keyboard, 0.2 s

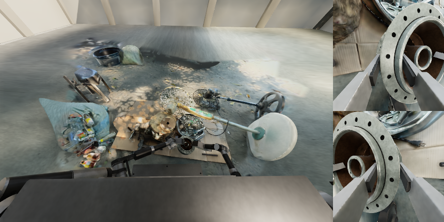R 265 953 308, -35 88 32, 89 42 -17, 31. L 123 948 333, 39 90 19, 92 -36 -15, 31. Base. Camera 1165, 0 78 62, 100 1 0

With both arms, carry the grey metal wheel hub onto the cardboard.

R> f14 x31 L> f14 x31
